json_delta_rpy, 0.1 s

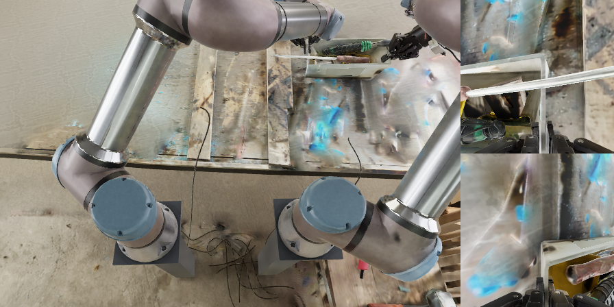R 582 -568 59, 5 53 -85, 10 84 53, 5. L 634 -297 56, -4 -27 -96, 11 96 -27, 11. Camera -178 12 840, 45 -3 -89, -3 -100 2

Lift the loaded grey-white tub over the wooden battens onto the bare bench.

{"right": {"position": {"x": 0.1, "y": 7.1, "z": 13.7}, "grip": 0.00}, "left": {"position": {"x": 0.3, "y": 7.7, "z": 13.6}, "grip": 0.00}}
